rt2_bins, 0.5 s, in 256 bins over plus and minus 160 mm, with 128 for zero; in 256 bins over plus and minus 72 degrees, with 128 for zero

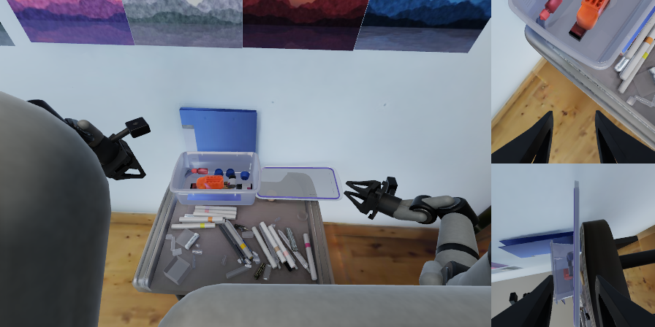R 530 -258 56, 65 73 -19, -19 -8 -98, 35. L 490 334 172, 27 -37 -89, -80 -60 0, 37. Base. Camera 63 60 629, 71 0 -71, 1 -100 1

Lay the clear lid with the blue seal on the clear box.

0 130 142 125 127 128 129 155 128 128 128 128 128 128 149 128 128 128
